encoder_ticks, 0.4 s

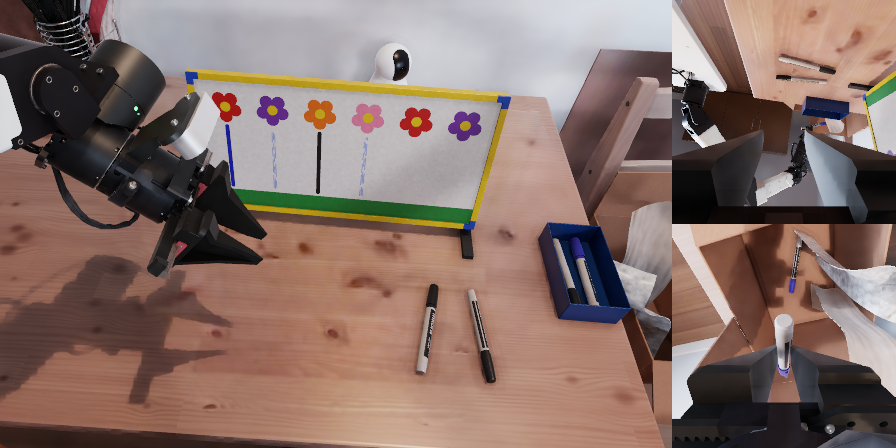R joints -41 140 120 -55 -7 -26, 419 -628 33, 27 -5 -96, 24 97 2, 12. L joints -19 92 80 -61 47 60, 284 78 218, -5 -76 -65, 99 4 -13, 33. Camera 2 -11 586, 65 1 -76, 5 -100 3
1582,3641,3411,1426,1970,1756,12,1834,3099,2961,1352,2586,2733,33

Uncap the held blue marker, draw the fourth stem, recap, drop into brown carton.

1578,3673,3443,1422,1986,1762,0,1834,3099,2961,1352,2586,2733,34
